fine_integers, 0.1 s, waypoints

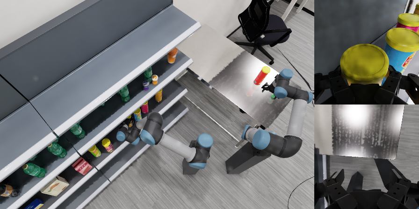R 326 -254 573, 1 -1 -100, -67 -74 0, 85. L 333 880 178, 86 -10 -50, -11 -99 0, 68. Camera -520 608 2080, 46 0 -89, -1 -100 0
32560,-25410,57290,29232,-11240,212,8497,33336,87979,17818,26709,-1551,15396,6803

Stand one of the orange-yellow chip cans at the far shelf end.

32557,-25410,57285,29232,-11240,210,8500,33336,87979,18218,26623,-1653,15310,2774
